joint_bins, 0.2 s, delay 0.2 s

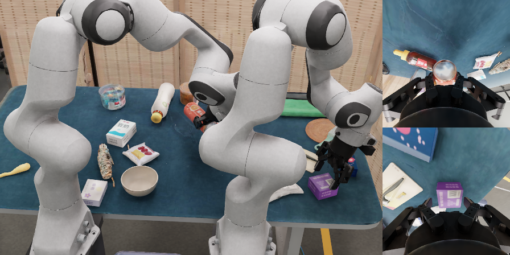R joints -15 14 -29 -145 20 137 -40, 271 -501 50, -15 30 -94, -91 -42 1, 85. L joints -30 19 -24 -126 59 126 3, 411 -112 130, 48 35 -80, -58 82 0, 51. Camera -871 -207 1088, 79 9 -61, 11 -99 0

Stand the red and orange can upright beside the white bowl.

127 129 129 129 128 127 128 255 139 113 123 118 84 139 170 32
